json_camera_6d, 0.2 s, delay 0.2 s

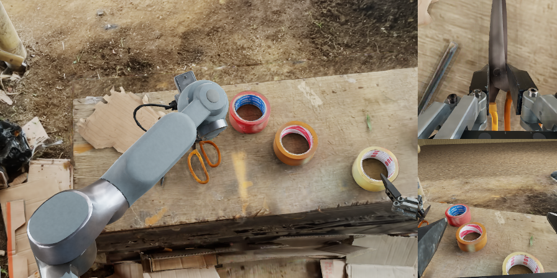R 369 47 984, -39 -69 61, 92 -36 17, 101. L -44 -10 1278, -11 18 98, 91 -37 17, 18. Camera 1192, 0 -41 -91
{"right": {"position": [0.369, 0.047, 0.984], "rotation": [-0.104, -0.629, -0.771, 0.915, -0.364, 0.174], "gripper": 0.101}, "left": {"position": [-0.044, -0.010, 1.278], "rotation": [-0.391, -0.912, 0.126, 0.914, -0.367, 0.174], "gripper": 0.018}}

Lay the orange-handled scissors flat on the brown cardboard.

{"right": {"position": [0.369, 0.047, 0.984], "rotation": [-0.104, -0.629, -0.771, 0.915, -0.364, 0.174], "gripper": 0.101}, "left": {"position": [-0.104, -0.035, 1.271], "rotation": [-0.397, -0.910, 0.119, 0.911, -0.375, 0.170], "gripper": 0.010}}
